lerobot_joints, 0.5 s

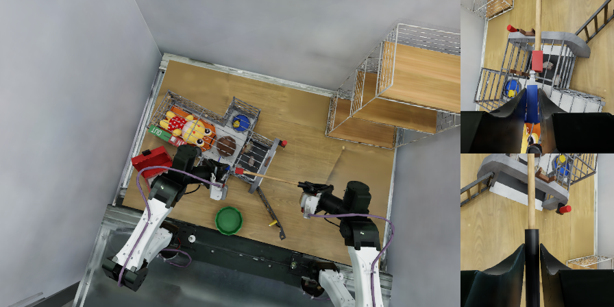R joints 12 71 66 -46 -43 -77, 293 -152 223, 31 76 -57, 87 1 49, 18. L joints -14 69 64 -39 49 71, 287 133 239, 30 -84 -45, -86 -4 -50, 14. Camera 172 93 1117, 19 4 -98, 23 -97 0
{"right_j1.pos": 12.0, "right_j2.pos": 71.0, "right_j3.pos": 66.0, "right_j4.pos": -46.2, "right_j5.pos": -43.1, "right_j6.pos": -77.1, "right_grip.pos": 22, "left_j1.pos": -13.5, "left_j2.pos": 68.5, "left_j3.pos": 63.7, "left_j4.pos": -39.0, "left_j5.pos": 48.6, "left_j6.pos": 70.6, "left_grip.pos": 17}

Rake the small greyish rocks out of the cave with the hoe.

{"right_j1.pos": 13.6, "right_j2.pos": 71.3, "right_j3.pos": 66.7, "right_j4.pos": -45.5, "right_j5.pos": -49.5, "right_j6.pos": -77.6, "right_grip.pos": 0, "left_j1.pos": -17.6, "left_j2.pos": 68.9, "left_j3.pos": 62.8, "left_j4.pos": -34.5, "left_j5.pos": 52.2, "left_j6.pos": 68.5, "left_grip.pos": 0}
